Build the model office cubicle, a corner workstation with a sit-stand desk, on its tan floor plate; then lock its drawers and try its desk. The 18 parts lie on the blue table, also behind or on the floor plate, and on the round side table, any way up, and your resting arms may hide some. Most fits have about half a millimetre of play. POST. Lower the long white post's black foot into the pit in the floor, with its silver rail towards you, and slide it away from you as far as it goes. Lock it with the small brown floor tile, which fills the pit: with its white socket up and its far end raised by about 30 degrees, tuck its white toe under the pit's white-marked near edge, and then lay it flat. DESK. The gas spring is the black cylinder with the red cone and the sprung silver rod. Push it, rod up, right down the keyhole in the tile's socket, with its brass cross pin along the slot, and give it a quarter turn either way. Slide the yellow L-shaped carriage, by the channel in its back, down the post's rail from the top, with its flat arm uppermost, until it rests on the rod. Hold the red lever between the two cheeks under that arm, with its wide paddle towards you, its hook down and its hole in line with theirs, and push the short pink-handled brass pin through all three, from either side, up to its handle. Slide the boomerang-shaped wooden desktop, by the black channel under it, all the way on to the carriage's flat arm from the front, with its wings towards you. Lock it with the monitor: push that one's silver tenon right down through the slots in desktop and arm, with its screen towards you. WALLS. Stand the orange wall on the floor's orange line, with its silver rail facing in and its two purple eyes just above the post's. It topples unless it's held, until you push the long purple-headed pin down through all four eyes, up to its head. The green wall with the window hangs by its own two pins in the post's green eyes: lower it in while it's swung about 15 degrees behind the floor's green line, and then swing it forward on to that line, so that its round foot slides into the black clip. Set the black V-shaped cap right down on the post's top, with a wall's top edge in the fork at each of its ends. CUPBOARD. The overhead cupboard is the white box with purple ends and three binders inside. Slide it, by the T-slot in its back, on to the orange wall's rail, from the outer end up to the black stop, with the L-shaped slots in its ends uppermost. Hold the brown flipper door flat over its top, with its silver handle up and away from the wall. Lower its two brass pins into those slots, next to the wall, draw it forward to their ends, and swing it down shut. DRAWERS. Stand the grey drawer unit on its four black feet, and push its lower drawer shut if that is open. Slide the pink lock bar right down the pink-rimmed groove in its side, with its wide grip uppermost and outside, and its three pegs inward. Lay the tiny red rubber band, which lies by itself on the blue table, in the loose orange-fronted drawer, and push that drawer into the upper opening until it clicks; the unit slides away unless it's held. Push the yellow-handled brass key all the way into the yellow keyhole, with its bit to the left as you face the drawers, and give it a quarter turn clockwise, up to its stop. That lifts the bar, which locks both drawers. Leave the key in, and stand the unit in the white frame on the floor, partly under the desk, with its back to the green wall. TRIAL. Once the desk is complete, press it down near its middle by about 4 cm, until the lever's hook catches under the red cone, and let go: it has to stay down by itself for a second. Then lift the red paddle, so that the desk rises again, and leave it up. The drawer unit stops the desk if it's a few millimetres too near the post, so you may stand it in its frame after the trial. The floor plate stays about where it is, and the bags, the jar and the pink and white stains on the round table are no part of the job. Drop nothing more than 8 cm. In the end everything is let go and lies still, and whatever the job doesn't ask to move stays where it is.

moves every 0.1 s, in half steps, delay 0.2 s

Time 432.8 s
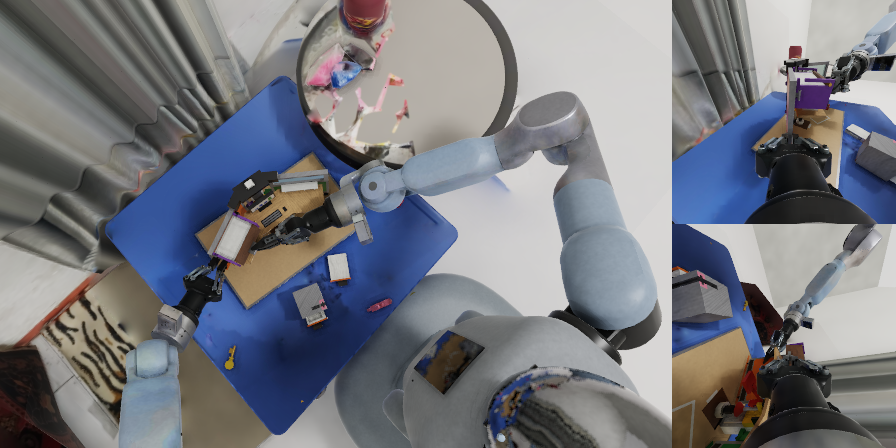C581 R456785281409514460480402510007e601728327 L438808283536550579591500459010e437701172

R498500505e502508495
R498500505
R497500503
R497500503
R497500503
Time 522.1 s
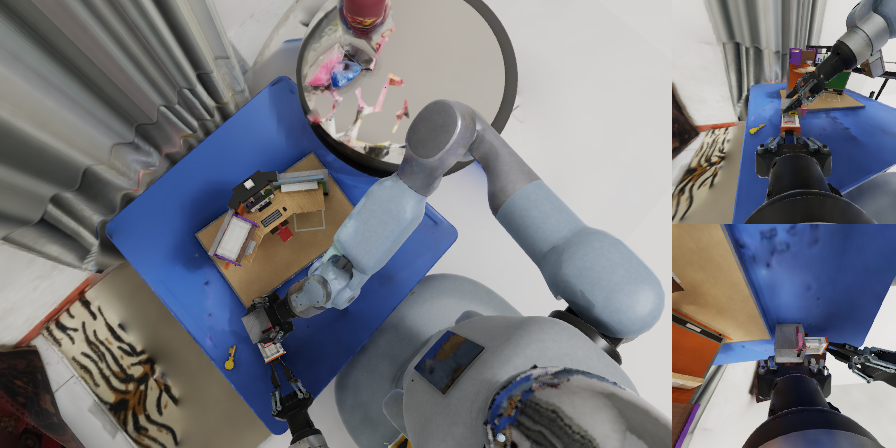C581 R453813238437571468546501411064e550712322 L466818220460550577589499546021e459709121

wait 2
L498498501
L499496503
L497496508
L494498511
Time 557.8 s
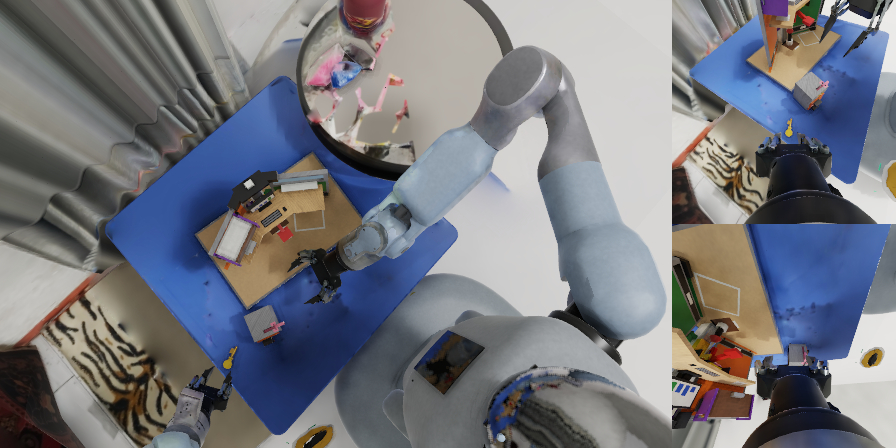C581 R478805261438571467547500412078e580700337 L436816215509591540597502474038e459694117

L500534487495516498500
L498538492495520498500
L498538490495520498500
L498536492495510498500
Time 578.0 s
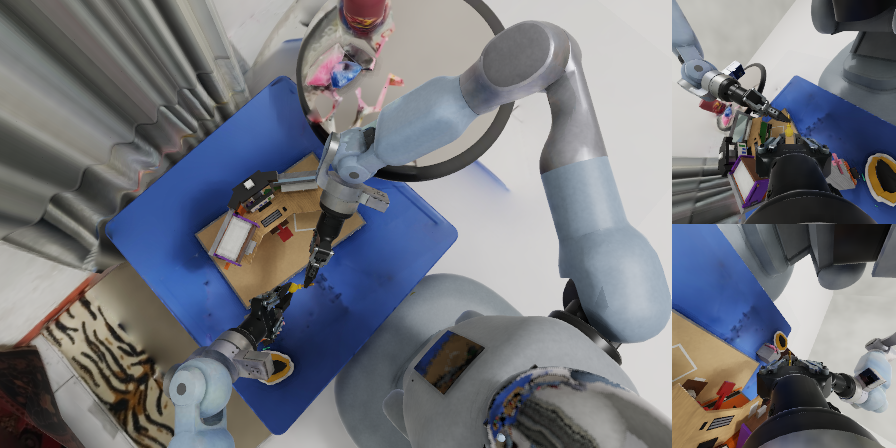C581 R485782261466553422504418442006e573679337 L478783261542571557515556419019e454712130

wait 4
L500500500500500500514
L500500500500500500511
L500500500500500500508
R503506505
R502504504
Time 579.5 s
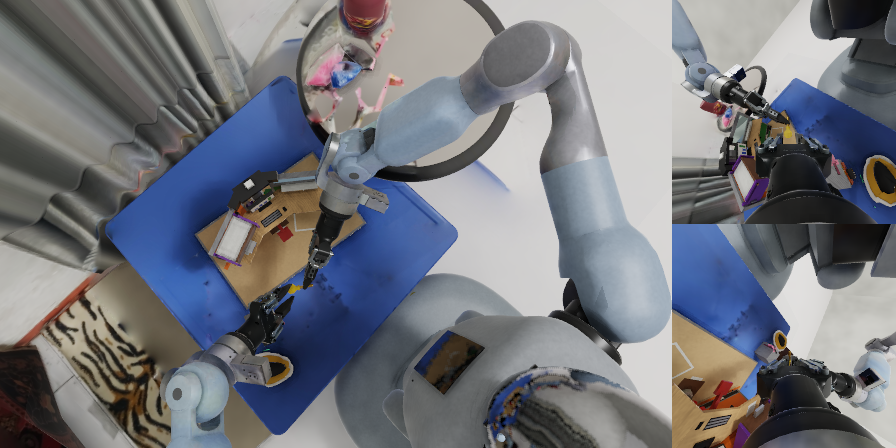C581 R485781260466552422505418443006e574679337 L478781259544570556516556419029e454710128

L504498498
hold
hold
hold
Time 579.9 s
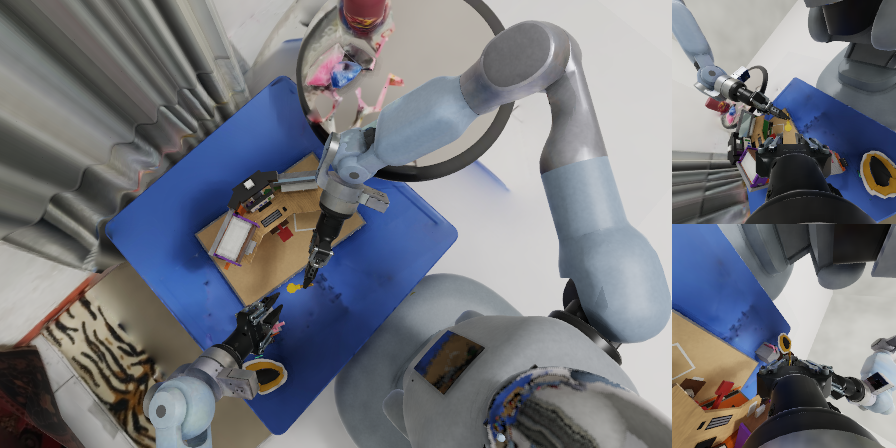C581 R485781260466552422505418443006e574679337 L473775255542571557515556419029e455703124

R500502500510494508495 L500500500490492492490
R501502502517488518495 L498500501478484481490
R499496498519484522495 L496498506476482480493
R500498500519484522495 L492498506476482480500
R498498501520486524495 L494496507476482480500
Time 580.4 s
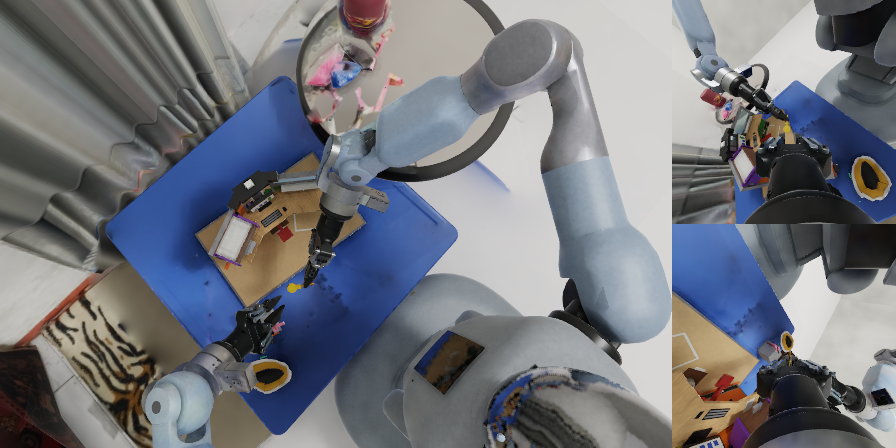C581 R485782261466556424513423438006e574678337 L474775254544572553523548415021e454705126

R500500500519486522495 L493498508476482480500
R500500500521484521495 L494496507475482479500
R498498501522484523495 L492498506475480479500
R499498498520484524495e514496502 L493498508476480480500
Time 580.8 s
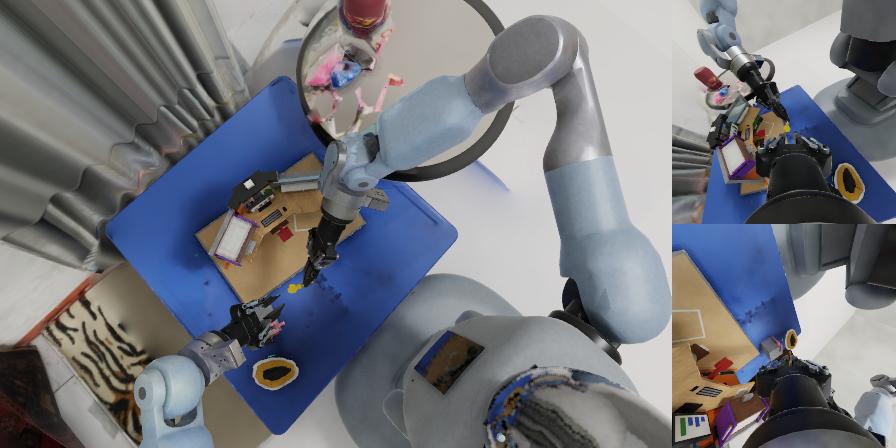C581 R485783261464560429531436430006e574675337 L473774254549575545540527412020e452709131

R501498497519486522495e515500504 L494500505476482480500
R499498498517486523495 L496498506477482478500
R500496496519484522495 L494498505475480479500
R500498500519486522495 L494500505475482479500
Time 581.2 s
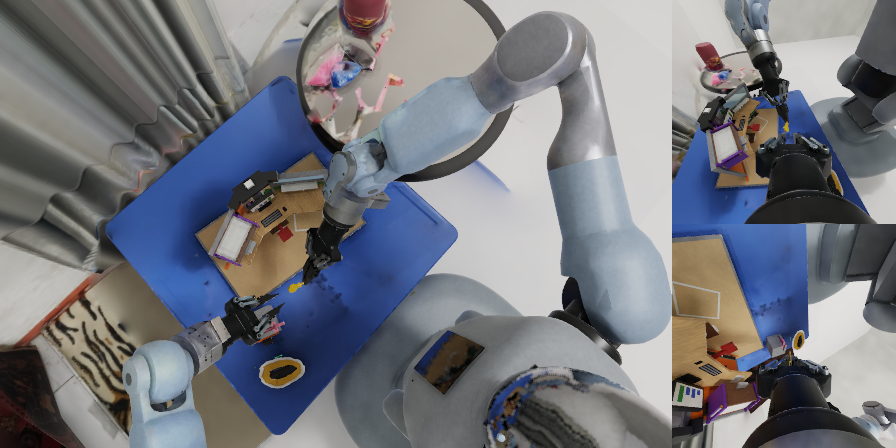C581 R485784262461566435551457425006e576674338 L473774255556574537556500417020e449713138

R499496498519484522495 L494498507475482479500
R502500499510492513495 L494500505485488487500
R501496497 L495500504e494488505
Le494486501
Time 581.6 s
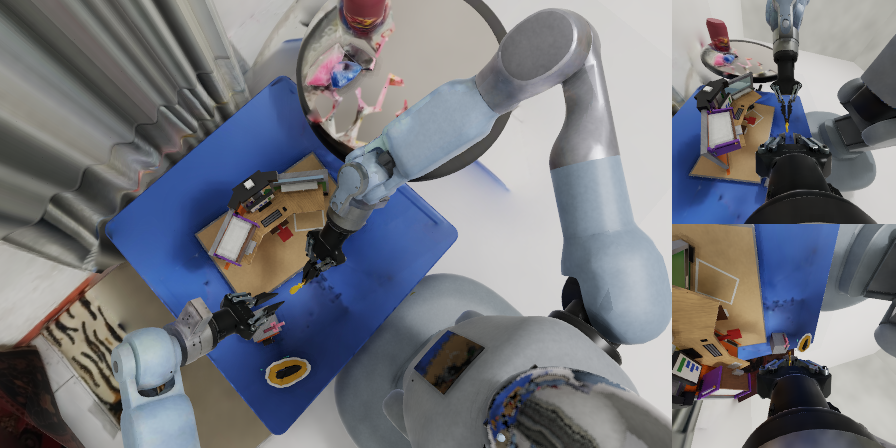C581 R485784263458568440563474427006e577672337 L473774255562571532563478426020e448715143

L495500498
L496500500
L496500502
hold
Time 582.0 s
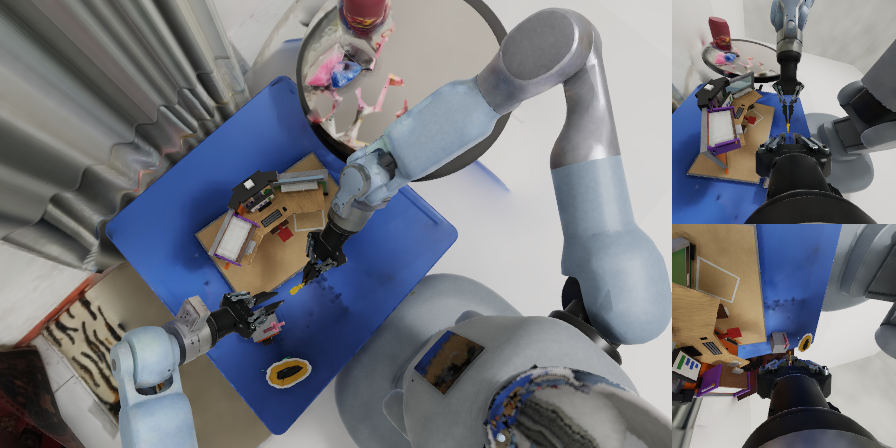C581 R485784262457568440564476427006e577672337 L473774256563571532564476427020e447714144

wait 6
L513514505
L523524512
L530528508
L521516503e493492508
L517514503e490486507
L512514503
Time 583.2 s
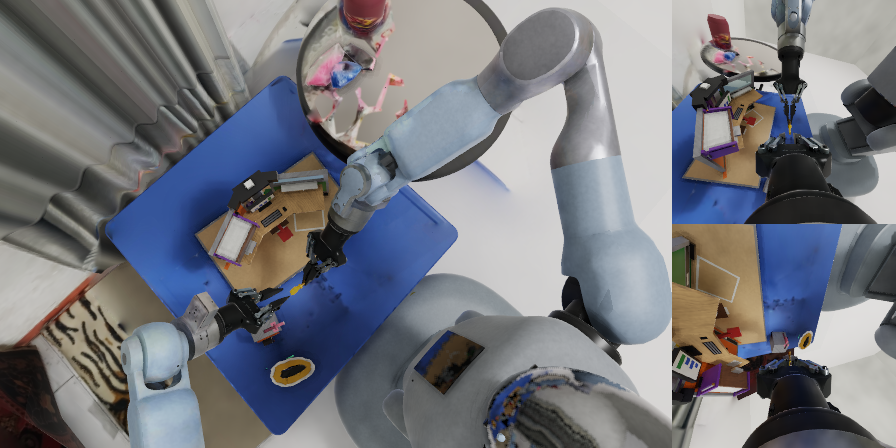C581 R485783262457568440564476427006e577672337 L475777258563571533565476427020e447716145

L514512502
L513508505
L512510503
L509506500e494490507
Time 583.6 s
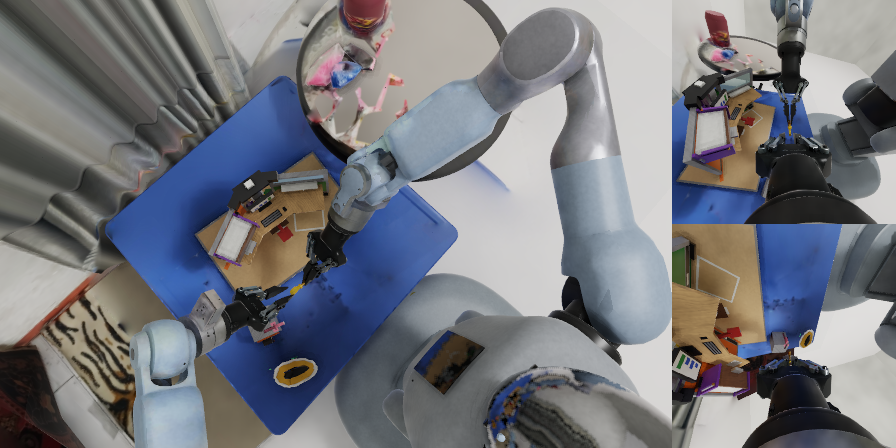C581 R485783262457568440564476427006e577672337 L477780259563571533565476428020e446714146

L509508500e492486506
L507508501
L509508500
L507502501497500499481
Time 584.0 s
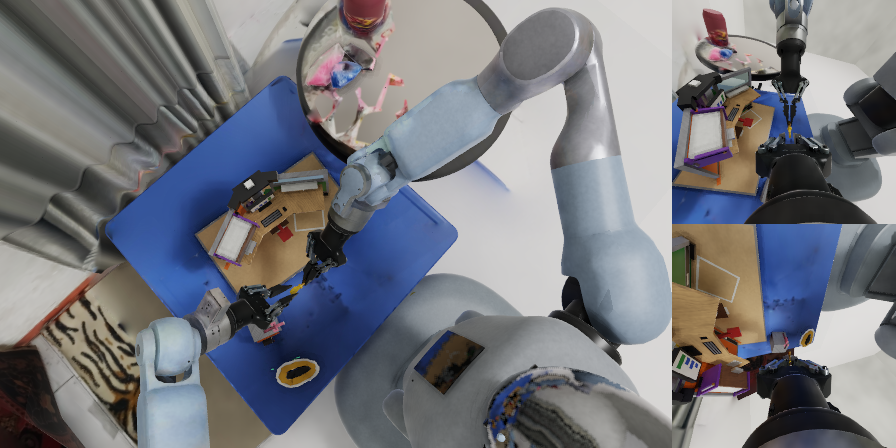C581 R485783262457568440564476427006e577672337 L479782259563571532565476428020e446713147

L507500501497502499481
L504500500500502500489
hold
hold
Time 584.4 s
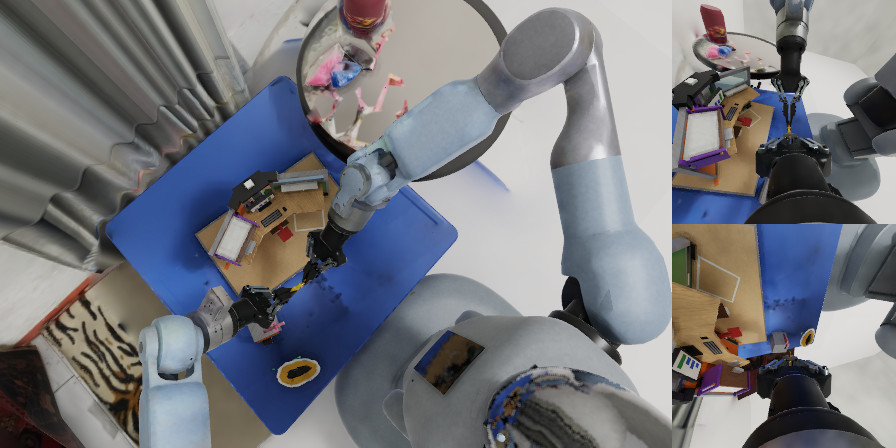C581 R485784262457568440564476427005e577672338 L480783259563571531564475428005e445713147

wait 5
R499500498500500500514
R500500500500500500509
R500500500500500500506
hold
hold
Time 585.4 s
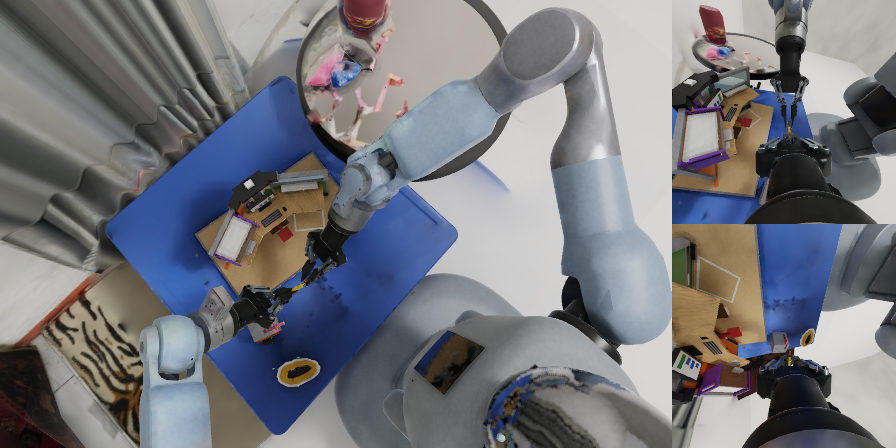C581 R485783262457568440564476427013e578671338 L480783259563571531564475427004e445713147

hold
R520470528
R538438555
R525456546
R508488512
R505502497
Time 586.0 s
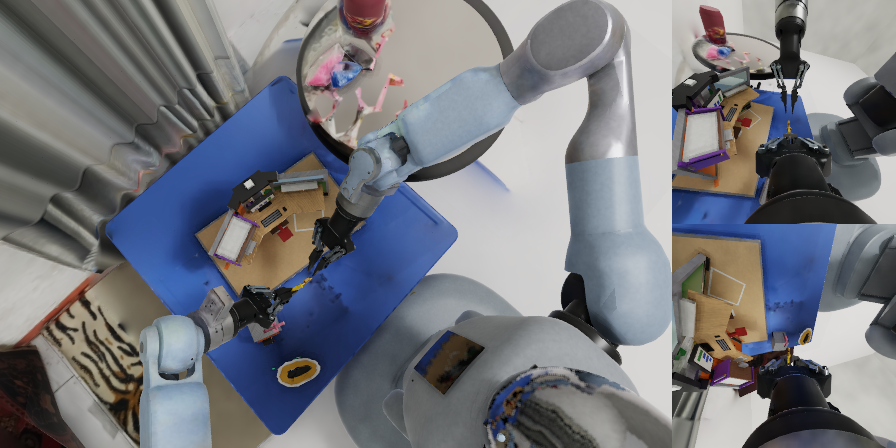C581 R489776269456567440564476427013e585667338 L480783259563571531564475427004e445713147

hold
hold
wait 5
R482518484507504497540 L473492488499506494497
R463534468516510492540 L447484476497512488497
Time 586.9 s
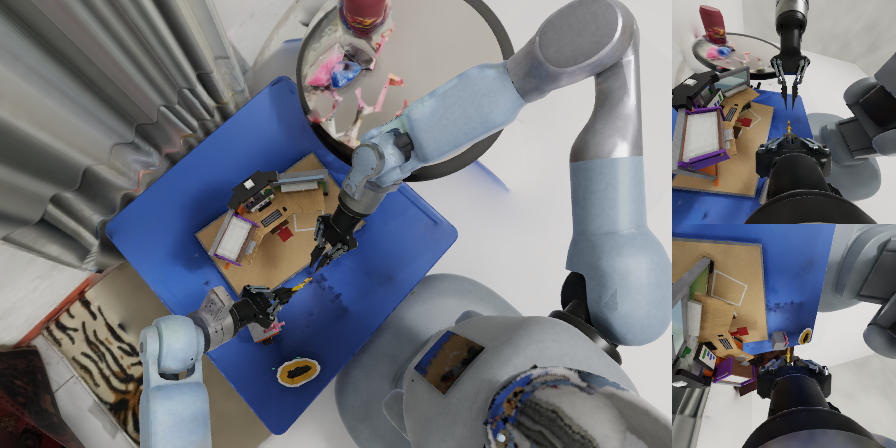C581 R489776269457567440564476427013e587666338 L480783259563571532564475427004e445713147

R463530453515508493540 L432486481498510490497
R464530455513508494539 L433486483497508495497
R460536457513508494528 L433486478497506495497
R464532455512506497515e434532486 L436484481497504495497e484470518
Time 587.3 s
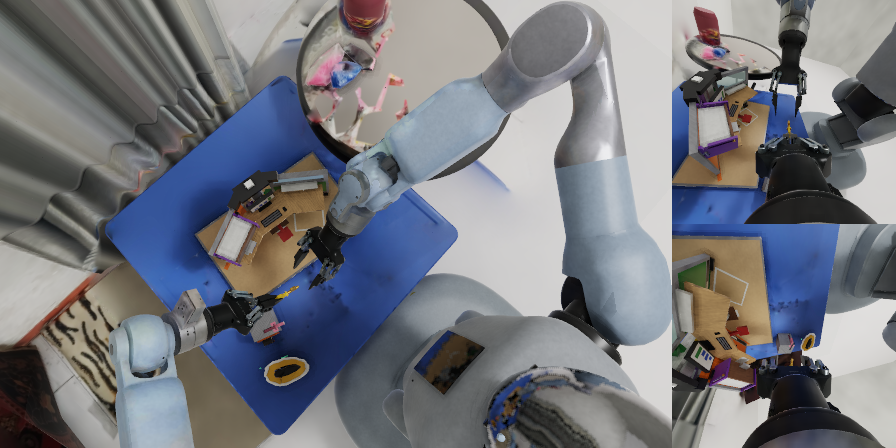C581 R484781265456574449559481421054e578666337 L473780255570567526557470423004e444712150

R461534458512506497500e438536484 L436486481e483456512
R458538457511508495500 L432486476
R460532457510506498500 L434486475499496503497
R460534461510506498500 L432488472498494505497
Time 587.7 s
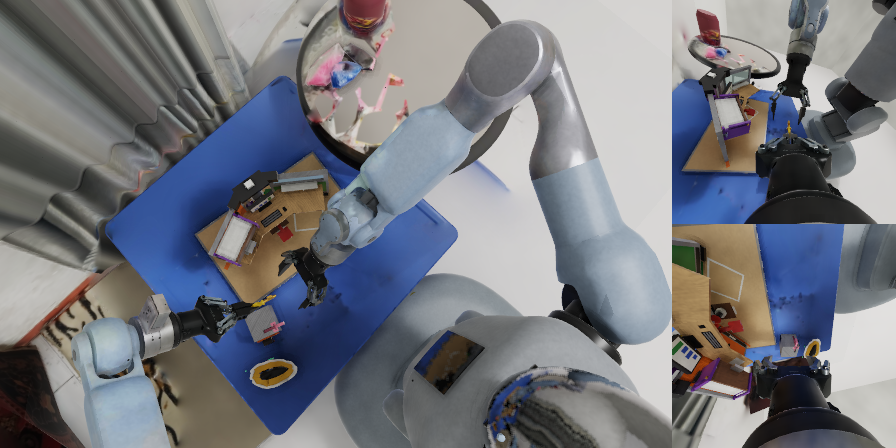C581 R475789257456581461553488416081e562672333 L460776251574564522552467421004e441706154

R458536462510506498500 L435486473499494507497e491446495
R461532463510504498500 L438486476499494507497
R476520480505504497500e479544488 L460492485500494504497
R479514483504504498500e491548495 L470494487501494506497
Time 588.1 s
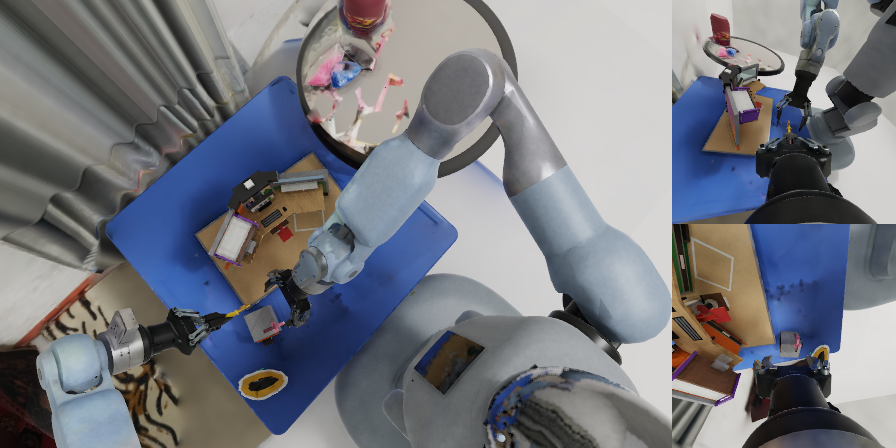C581 R468795249456584469550494413081e549678327 L449774246572565524555468423004e439697154

R477516484503504501500 L472494487502494508497
R478516477503502501500 L471492489503496507497
R484514485504504498500 L477492493503496505497e501478493
R485510487e495536494 L480494494502496504497e500474496
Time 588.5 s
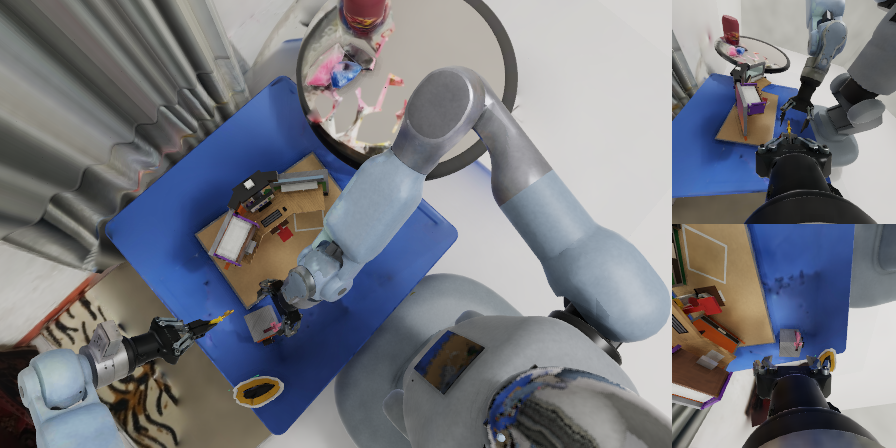C581 R463800245456586474548498412081e544686324 L441772243568568528560471426004e439692151

R489508490e501538497 L482496490500498504497
R490508492500502500500 L486498493500498504497
R489508494 L487498495
R490506492502502499500 L489498494502498504497
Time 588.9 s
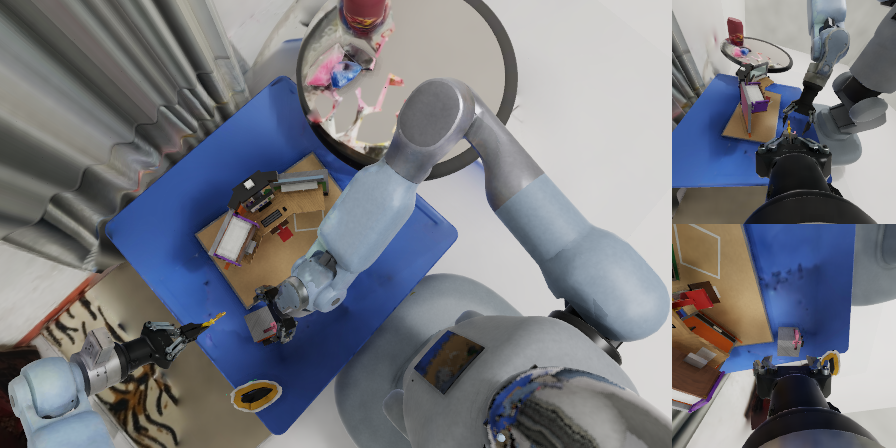C581 R460802243456587476547499412081e542691322 L438771241565570530562473426004e439689150

R492508493 L487498495
R494504492e501524497 L492496497e499480498
R497502497e505522502 L496498500e498480501
hold
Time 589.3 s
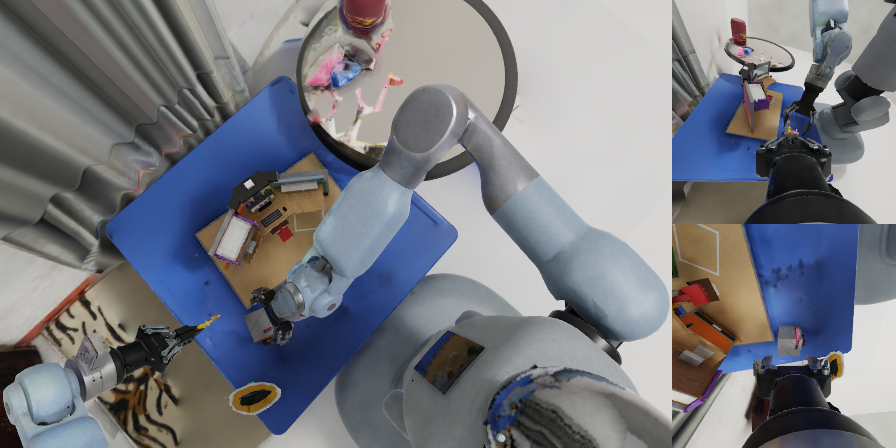C581 R459803241456587477546500411081e540692321 L435770240564570531564475427004e439688149

hold
hold
hold
hold
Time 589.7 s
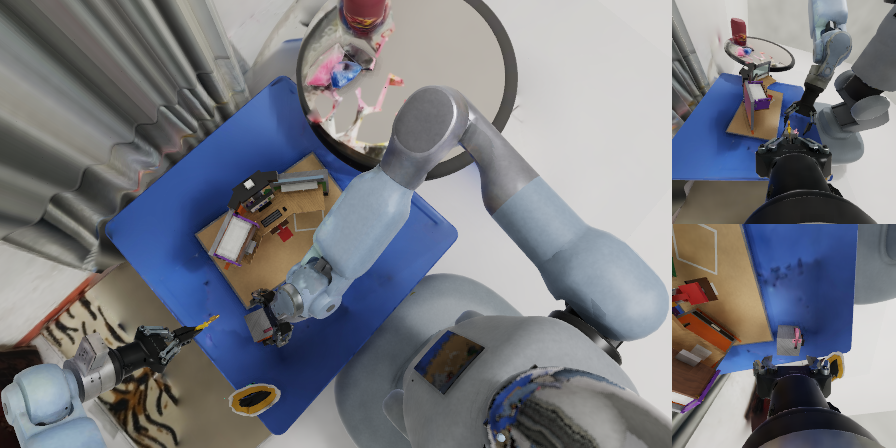C581 R458803241457587477546500411081e541695321 L435770240564571531564475427004e439686149

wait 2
R497518497501506502500
R494532496501510502500
R499532489499508498500
R497522493
R490518493e504532494
R491516495e506532495
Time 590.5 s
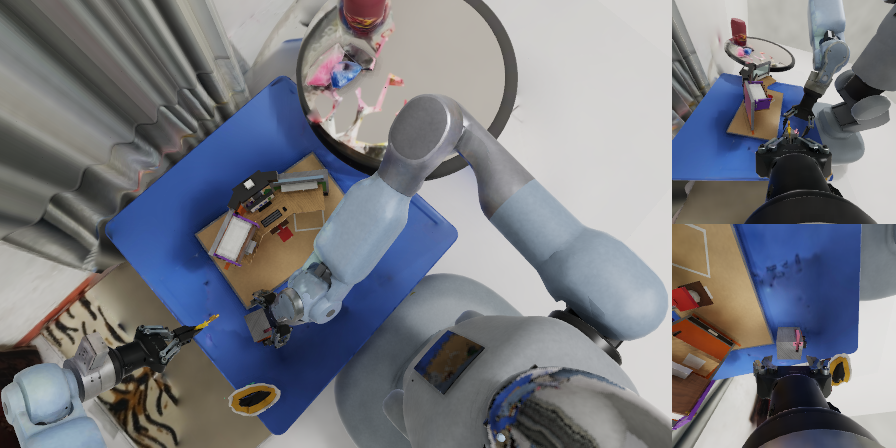C581 R457808241455587480541500409081e540699319 L435770240563571531564475427005e439686149

R495514494
R495512498
R496506495
R496508495
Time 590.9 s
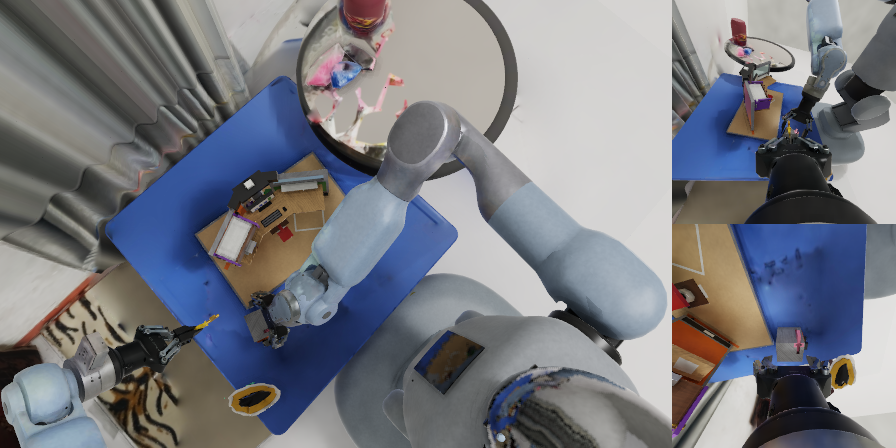C581 R456811240455587480541500409081e540704318 L435770240563571531564475427005e439686149

R496510495
R496510495e503520497
R498506496500500500460e505516497
R500502496498500501460
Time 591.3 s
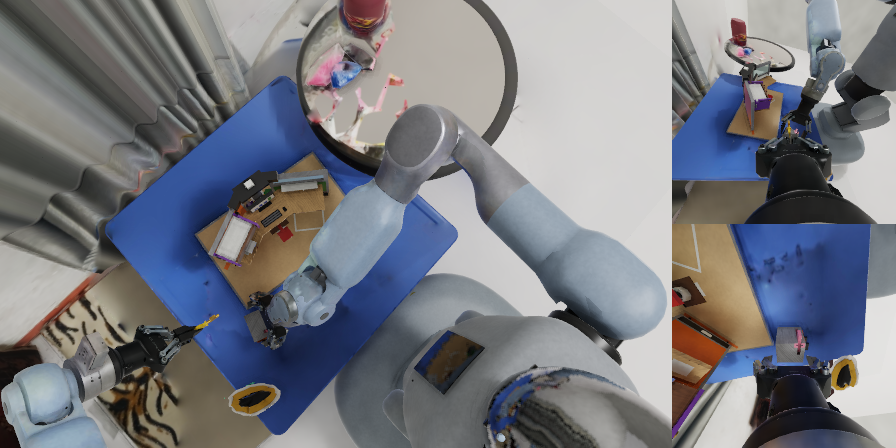C581 R455812240455587480541500409081e540705317 L435770240563571531564475427005e439686149

R500500500500500500460
R500500500500500500460
R499500498500500500460
R499500498500500500460
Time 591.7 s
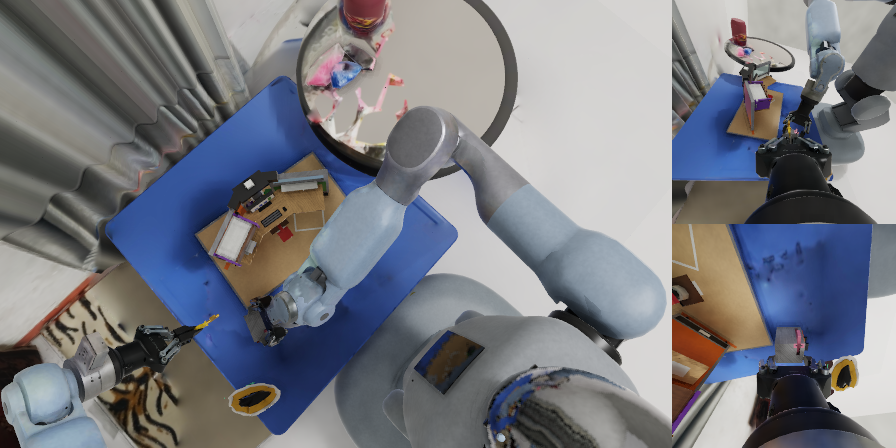C581 R455813239455587480541500409064e540707317 L435770240563571531564475427005e439686149

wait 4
L518488483499488489497
L536476464498476477497
L548482452498474472497
L555490457498476472497
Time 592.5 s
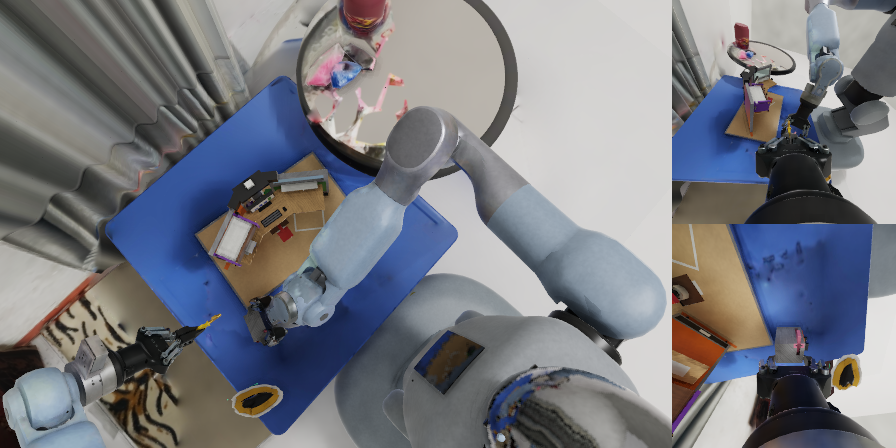C581 R454813239455587480541500409064e540707317 L437768239565567535566472431005e440686146

L562500463497476470497
L562506463497474470497
L565516464496476471497
L566520466496476471497
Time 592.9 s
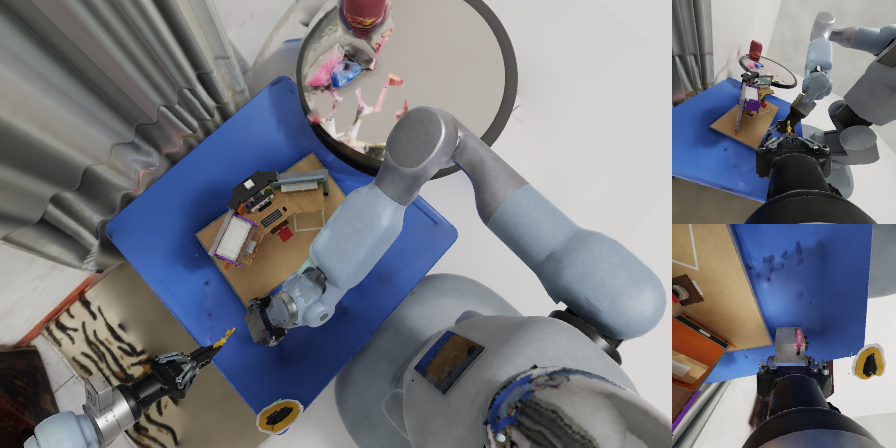C581 R454813239455587480541500409064e540707317 L447765232569553548571457444005e447687132

L565528468497476470497
L562534467497476470497
L557540470496476471497
L555542471495476469497
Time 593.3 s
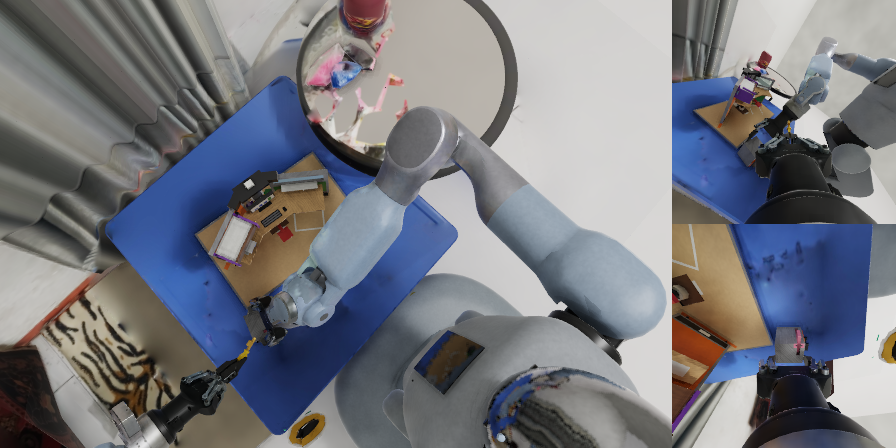C581 R454813239455587480541500409064e540707317 L457768227569541559571444457005e452687124

L551548472497476469497
L545552473497474470497
L538558474496474471497
L535560475495476469497
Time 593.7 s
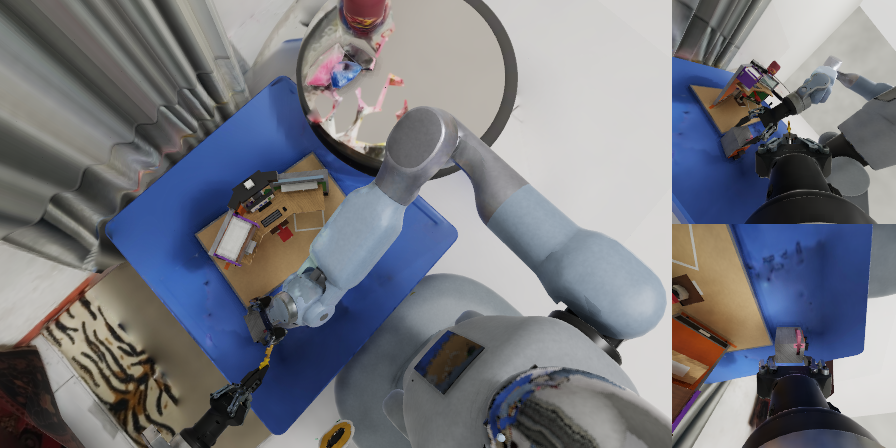C581 R454813239455587480541500409064e540707317 L468777222563526573563428471005e455688121

L529562476495476469497
L525564478496476471497
L519564478496476471497
L515562480496478471497e503564516
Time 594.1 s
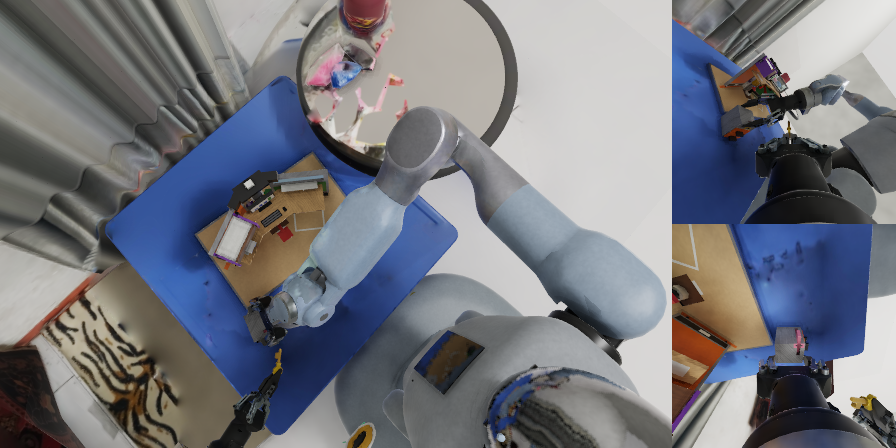C581 R454813239455587480541500409064e540707317 L472788219552515584551415483005e453694124

L510562482496478471497e510568513
L503560488497474470497
L503556492497476470497
L501554493496476471497
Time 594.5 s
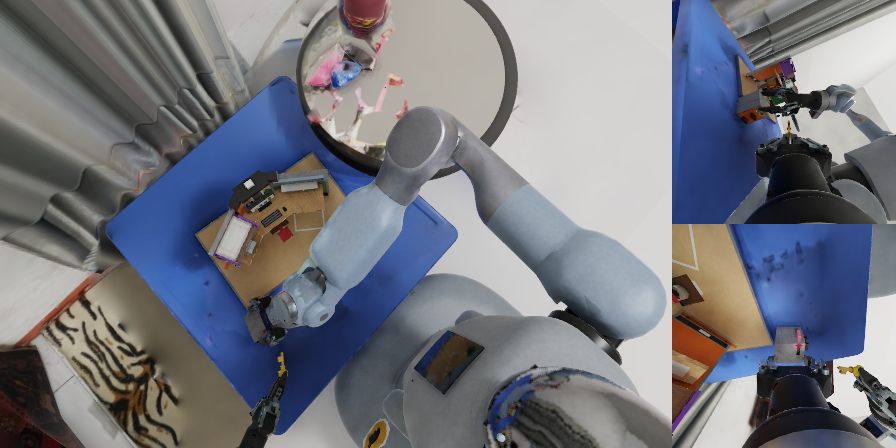C581 R454813239455587480541500409064e540707317 L474799217538506592534406492005e453706128

L496546500496476473497
L497540503498476472497e529552496
L499532512498476472497e533544489
L496526515499476474497
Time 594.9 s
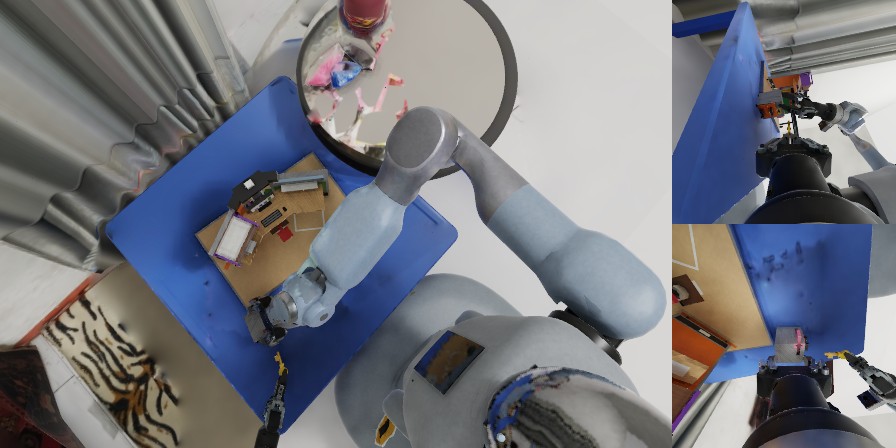C581 R454813239455587480541500409064e540707317 L472809217521502598515401499005e455717132

L501514511500488485497
L501504511499498494497
L492500512
L490496516e510504489
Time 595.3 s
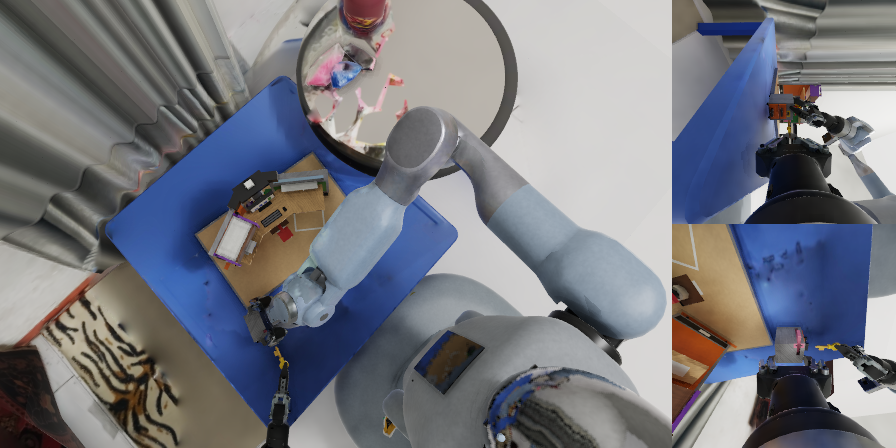C581 R454813239455587480541500409064e540707317 L472813220509501600501400500005e459724131

L493496514e514504487
L493496510
L495498509
L496498511
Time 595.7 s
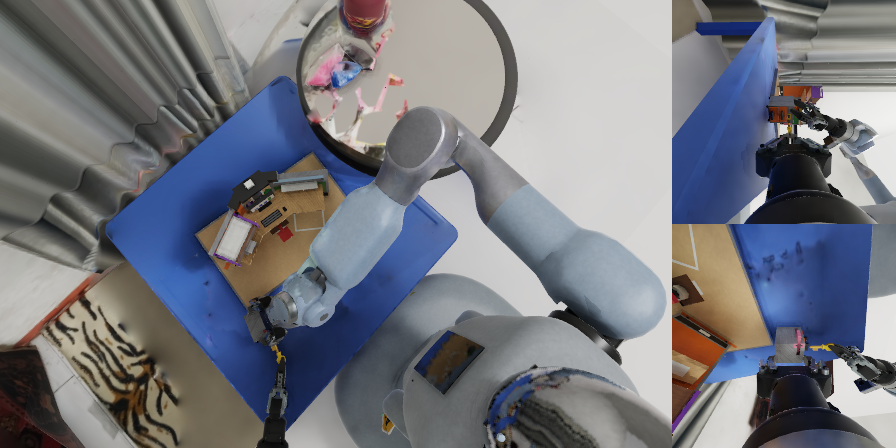C581 R454813239455587480541500409064e540707317 L470813223509501600501400501005e460724130

L496498511
L499498507
Le507504492
Le507502492
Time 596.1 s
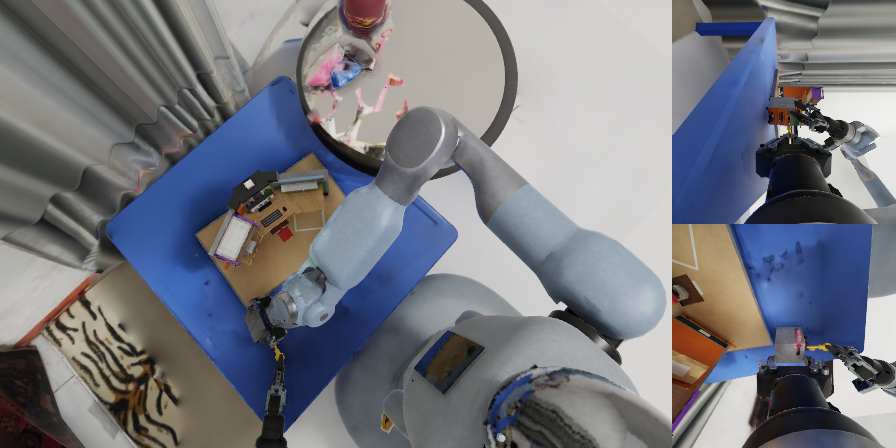C581 R454813239455587480541500409064e540707317 L469813224509501600501400501005e460724130

hold
hold
hold
hold
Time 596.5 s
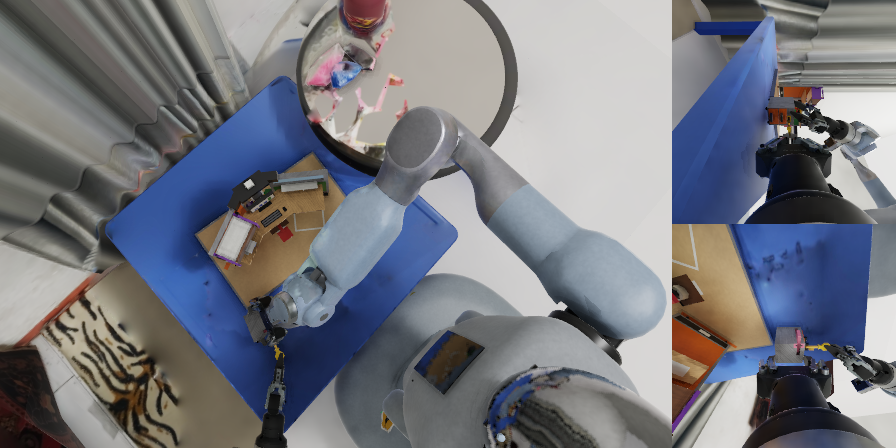C581 R454813239455587480541500409064e540707317 L469813225509501600501400500005e461725130

L500500500503500501497
L499500503503500503497
L500502504
L498500505
L499498503
L499498503e506504495
